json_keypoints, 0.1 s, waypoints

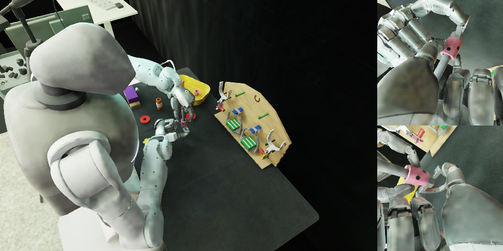R 407 38 99, 100 1 -7, 0 -100 -9, 65, tips -58 -60 202, -56 -139 201, -27 -79 96, -7 -82 91, 12 -87 82. L 412 46 124, -27 -38 -88, 79 -61 2, 25, tips -49 78 194, -50 114 195, -26 79 97, -7 82 92, 11 86 82. Camera 86 -554 926, 32 54 -78, 86 -51 0
{"right": {"points": [287.2, 36.9, 107.1, 406.7, 80.2, 102.4, 407.0, -4.0, 94.9], "thumb": [-57.6, -59.8, 201.7], "index": [-56.4, -138.7, 201.2], "middle": [-27.1, -78.7, 95.9], "ring": [-6.7, -81.8, 91.4], "little": [12.4, -87.0, 82.2]}, "left": {"points": [445.1, 91.5, 229.7, 430.0, 31.9, 124.2, 394.4, 59.5, 123.3], "thumb": [-49.1, 78.1, 193.9], "index": [-50.2, 114.4, 194.9], "middle": [-26.5, 78.7, 96.6], "ring": [-7.0, 81.6, 91.8], "little": [11.4, 86.0, 82.2]}}

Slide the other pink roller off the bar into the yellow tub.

{"right": {"points": [287.7, 36.7, 107.8, 407.3, 58.5, 101.0, 407.4, 17.3, 97.4], "thumb": [-57.7, -59.4, 201.7], "index": [-56.1, -138.1, 201.2]}, "left": {"points": [445.1, 92.0, 259.6, 420.2, 40.0, 153.9, 404.3, 52.1, 153.6], "index": [-50.2, 114.2, 194.9], "middle": [-26.4, 78.6, 96.7], "little": [11.3, 86.1, 82.1]}}
